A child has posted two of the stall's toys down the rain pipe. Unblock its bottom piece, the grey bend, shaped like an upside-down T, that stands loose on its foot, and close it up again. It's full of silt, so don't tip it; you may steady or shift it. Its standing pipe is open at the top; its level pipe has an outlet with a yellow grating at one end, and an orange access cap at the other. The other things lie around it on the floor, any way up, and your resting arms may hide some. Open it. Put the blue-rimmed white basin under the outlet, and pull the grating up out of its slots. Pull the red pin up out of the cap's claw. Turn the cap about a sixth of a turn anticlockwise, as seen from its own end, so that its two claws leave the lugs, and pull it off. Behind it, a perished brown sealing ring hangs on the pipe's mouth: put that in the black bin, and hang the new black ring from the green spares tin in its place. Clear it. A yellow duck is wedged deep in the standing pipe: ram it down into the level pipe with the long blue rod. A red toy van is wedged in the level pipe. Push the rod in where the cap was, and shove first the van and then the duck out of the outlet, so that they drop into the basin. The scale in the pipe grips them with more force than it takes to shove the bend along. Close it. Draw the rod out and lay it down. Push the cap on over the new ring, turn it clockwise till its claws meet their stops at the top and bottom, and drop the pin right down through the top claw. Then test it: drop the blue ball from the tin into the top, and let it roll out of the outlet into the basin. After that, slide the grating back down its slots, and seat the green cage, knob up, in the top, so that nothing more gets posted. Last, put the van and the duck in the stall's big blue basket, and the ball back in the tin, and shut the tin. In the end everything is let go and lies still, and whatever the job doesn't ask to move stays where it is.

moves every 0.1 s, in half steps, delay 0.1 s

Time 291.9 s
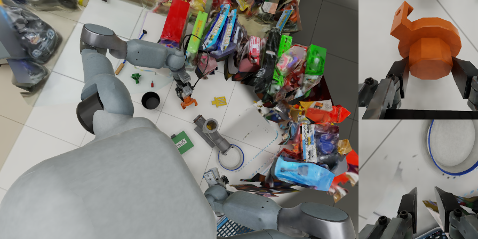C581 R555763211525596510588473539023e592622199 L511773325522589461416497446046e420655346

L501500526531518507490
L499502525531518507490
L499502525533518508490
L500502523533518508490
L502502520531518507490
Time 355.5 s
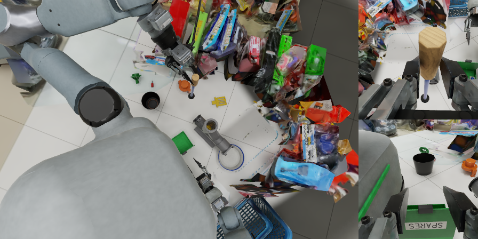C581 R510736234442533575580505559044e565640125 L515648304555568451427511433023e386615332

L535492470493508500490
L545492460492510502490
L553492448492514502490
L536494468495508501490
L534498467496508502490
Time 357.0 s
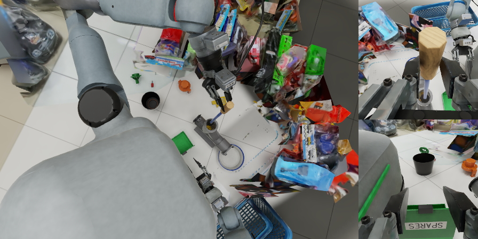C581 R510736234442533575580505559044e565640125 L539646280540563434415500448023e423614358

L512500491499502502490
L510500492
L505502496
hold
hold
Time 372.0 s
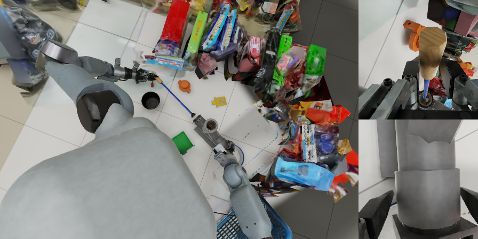C581 R562775255503590543571468563074e575656152 L467766361590543503540414532023e389648326

R501500498500500500460
R501500498500500500460
R500500500500500500460
L505500496
L512500491
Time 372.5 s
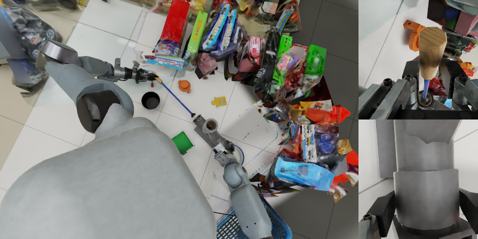C581 R562775256503590543571468563068e575656152 L467766360590543503540414532023e389648326

L515500486
L514500485e504488512
L513500487e507488516
L513502487
L511500490
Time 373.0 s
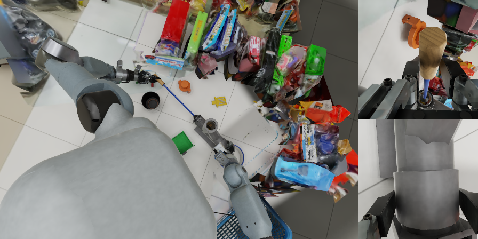C581 R562775256503590543571468563068e575656152 L470766357590543503540414532023e390647328

L510500492
L511502490
L508502491
L505500496e504492509
Le505492510
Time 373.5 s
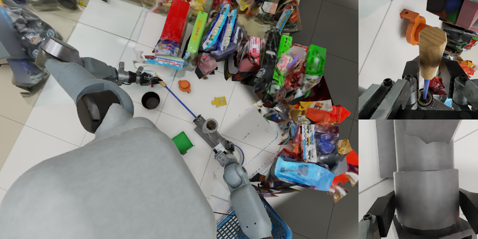C581 R562775256503590543571468563068e575656152 L473766355590543503539414532023e390647328

hold
hold
hold
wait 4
L518502483
L535504465
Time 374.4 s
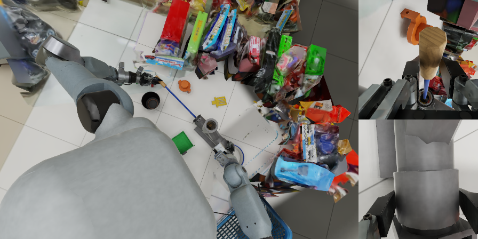C581 R562775256503590543571468563068e575656152 L473766355590543503540414532023e391647329

L542504453
L543504451
L540502454
L539502456
L535504458
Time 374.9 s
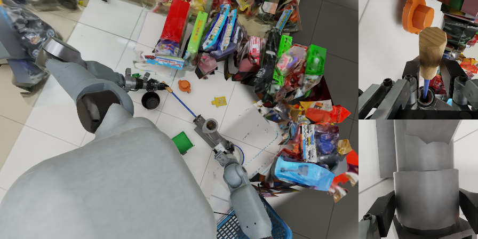C581 R562775256503590543571468563068e575656152 L483767345590543503540414531023e390648328

L534504460
L533502464
L532502466
L532502466
L531502465
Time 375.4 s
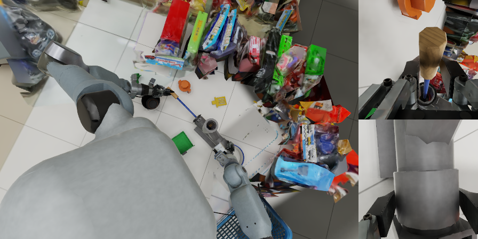C581 R562775256503590543571468563068e575656152 L491768337590543504540414532023e390651326

L532502463
L531504456
L534502451e495518478
L531502456e493518477
L533500461
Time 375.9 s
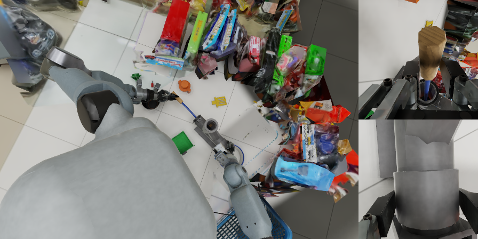C581 R563775255503590543571468563068e575656152 L499768329590543504540414531023e390654323

L532500466
L533502464
L533502461
L531502460
L533502461
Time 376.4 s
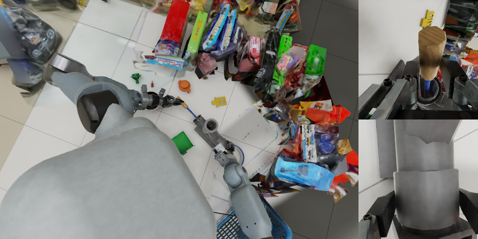C581 R563775255503590543571468563068e575656152 L506769322590543504540414532023e390658319

L519502476
L518500478
L516504477
L520502475
L511502486
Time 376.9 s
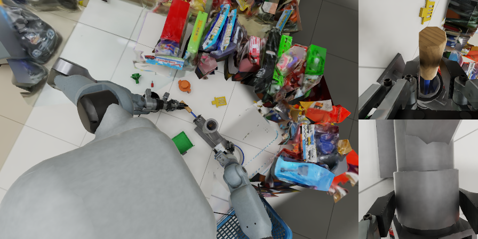C581 R563775255503590543571468563068e575656152 L512769316590543503540414532023e391662317

L509500489
L510502487e497508486
L512502484e496510484
L512500488
L509502489
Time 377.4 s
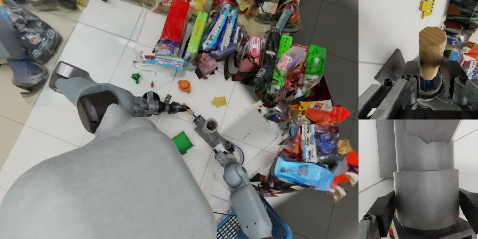C581 R563775255503590543571468563068e575656152 L514769313590543503540414532023e391664314

L508502491
L506502494
L502502497
hold
hold
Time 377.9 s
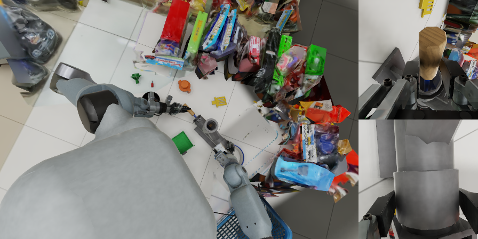C581 R563775255503590543571468563068e575656152 L516769312590543503540414532023e391665314

hold
hold
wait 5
L479498520
L458496542
L462500540
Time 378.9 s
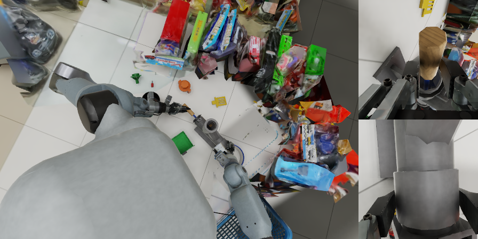C581 R563775255503590543571468563068e575656152 L514769313590543503540414532023e391664314

L462500540
L454496545
L450500552
L452500553
L449498553
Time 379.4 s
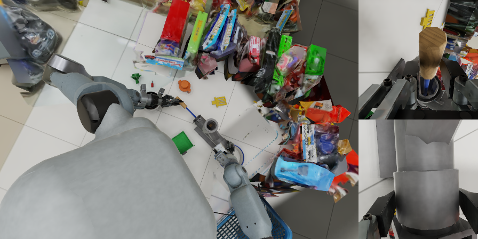C581 R563775255503590543571468563068e575656152 L503768324590543503540414532023e389657319

L452498553e490478505
L452498553e489480503
L448496555
L452498553
L452498553
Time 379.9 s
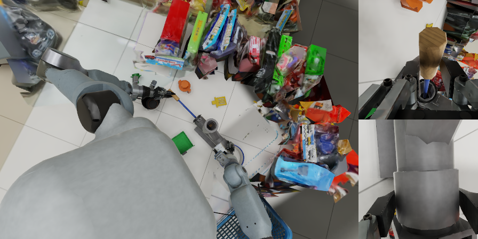C581 R563775255503590543571468563068e575656152 L491768335590543503540414532023e388652321

L448496555
L452498553
L452498553
L450496556
L451498554
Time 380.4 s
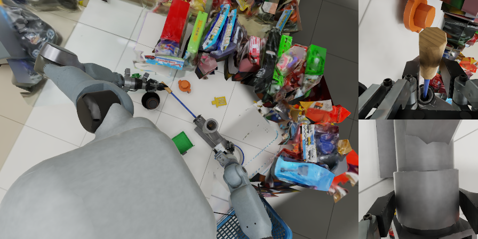C581 R563775255503590543571468563068e575656152 L480767347591542503539414533023e388649324

L451498554
L450496556
L454498554
L451488550500490500490
L447476550499482497490
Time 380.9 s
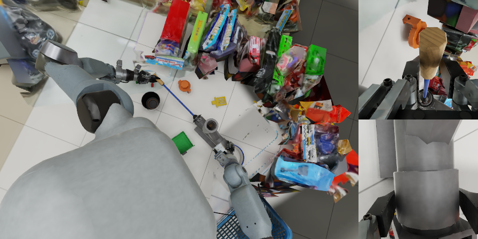C581 R563775255503590543571468563068e575656152 L468766359590542504539414533023e389648326

L459482534498486499490e498478511
L477474512498480496490e492470509
L487460499498470492490
L515466467499472490490
L543472451501480491490
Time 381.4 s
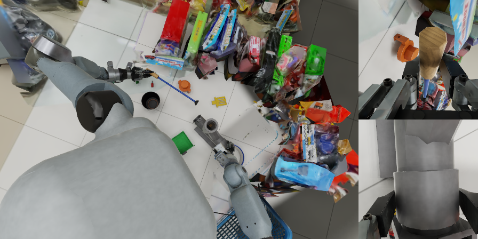C581 R563775255503590543571468563068e575656152 L461759365589539523528413540023e386642325

L559472449499484490490
L563486461500488496490e479512462
L568500469503492499490e482526456
L572500478503494499490
L549498488
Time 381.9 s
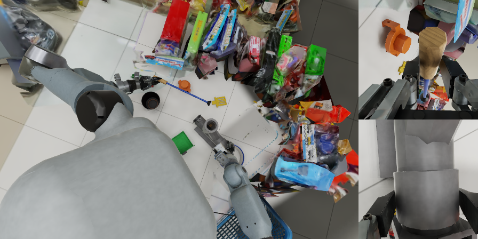C581 R563775255503590543571468563068e575656152 L474757354587537534521412542023e381644318

L548512494498500503490e500524481
L551536493496500511490e502530478
L565534497494498510490
L546516502496500507490
L544508485492502505490
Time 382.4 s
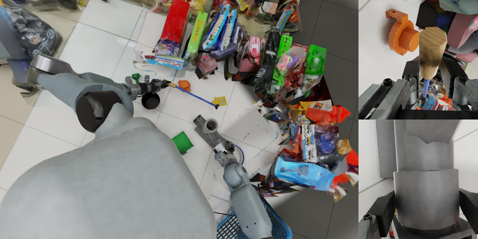C581 R563775255503590543571468563068e575656152 L485764352584544533527415545023e382650315

L550514467487504506490e501520482
L566510460485506505490e501528475
L545500480490502501490
L545492480491500499490
L549498464487500502490
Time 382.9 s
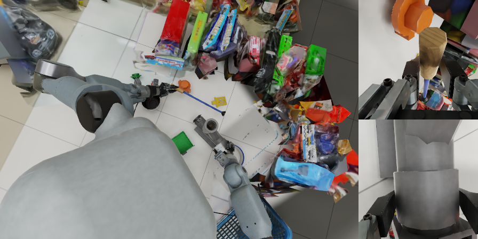C581 R563775255503590543571468563068e575656152 L497768345582552525533422553023e383655311

L562494451486502501490e504532467
L543494468491500499490e499528462
L542496476489496498490
L550508467485494502490
L561508453480494502490e516548454
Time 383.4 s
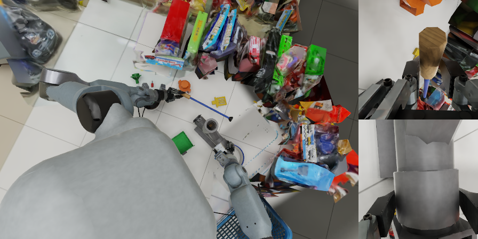C581 R563775255503590543571468563068e575656152 L507769336581556520534428560023e384660307

L541504466486498501490e508536451
L535512481486492503490
L537528478480488506490
L542528465479490504490
L532540466480492506490e533552438
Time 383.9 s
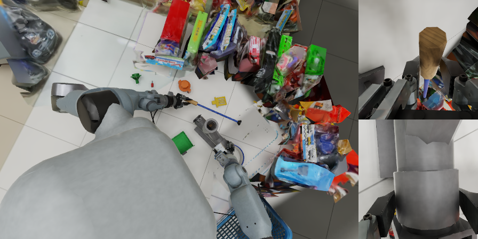C581 R563775255503590543571468563068e575656152 L519775325577562515533442575023e389672297

L521550468478490510490e536554426
L517542480480488506490
L511536497488492504490
L504536500493496503490e527528460
L500534496496498502490e524526452
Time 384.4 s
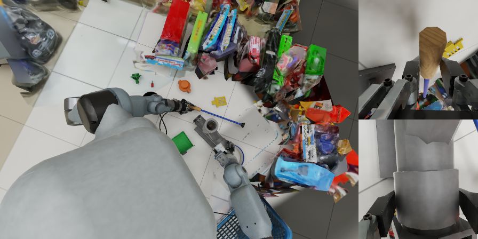C581 R563775255503590543571468563068e575656152 L524786318572569509531456585023e397681286

L500528500495496501490
L499516506
L500512507
L501514503e512510477
L499516502e514512476
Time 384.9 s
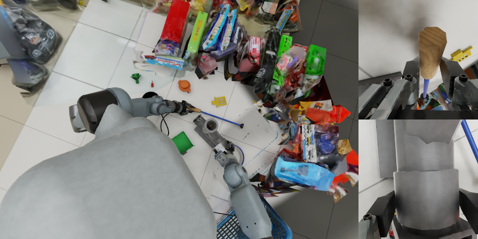C581 R563775255503590543571468563068e575656152 L524791317571570508530459586023e401685281

L498516503
L498516508
L499510506
L500504504
hold
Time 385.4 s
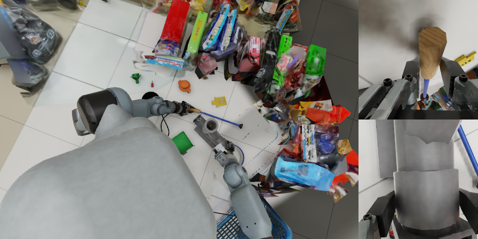C581 R563775255503590543571468563068e575656152 L523795317571570508530460586023e403687278

hold
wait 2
L502500501500498500540
L500500500500498500540
L499500502500500500539
L498500503502500501520
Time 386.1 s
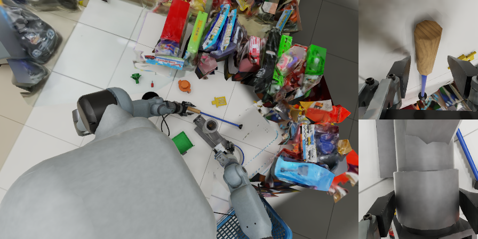C581 R563775255503590543571468563068e575656152 L524794317571570508529459587053e403687278

L499500502502500501506
hold
hold
hold
hold
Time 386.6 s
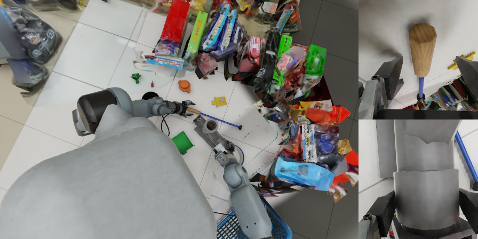C581 R563775255503590543571468563068e575656152 L524794317571570509530459586065e402686277

hold
L479482497
L459462494
L449456495504508500500
L454456495510518499500
L470470496516528500500
